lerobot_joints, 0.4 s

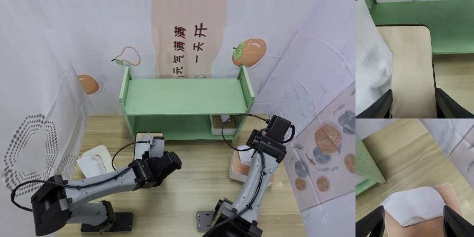R joints -33 62 62 -53 0 0, 242 -386 232, 51 -33 -79, -54 -84 0, 63. L joints -62 74 46 -32 -45 -48, 240 30 159, 80 1 -60, 0 -100 -2, 43. Camera -135 -37 951, 57 -2 -82, -2 -100 1
{"right_j1.pos": -33.2, "right_j2.pos": 62.0, "right_j3.pos": 62.0, "right_j4.pos": -52.6, "right_j5.pos": -0.5, "right_j6.pos": -0.2, "right_grip.pos": 64, "left_j1.pos": -62.2, "left_j2.pos": 73.6, "left_j3.pos": 45.9, "left_j4.pos": -31.6, "left_j5.pos": -45.5, "left_j6.pos": -48.3, "left_grip.pos": 44}

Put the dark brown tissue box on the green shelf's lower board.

{"right_j1.pos": -33.2, "right_j2.pos": 62.0, "right_j3.pos": 62.0, "right_j4.pos": -52.6, "right_j5.pos": -0.5, "right_j6.pos": -0.2, "right_grip.pos": 65, "left_j1.pos": -61.9, "left_j2.pos": 74.1, "left_j3.pos": 45.9, "left_j4.pos": -32.2, "left_j5.pos": -44.7, "left_j6.pos": -48.7, "left_grip.pos": 0}
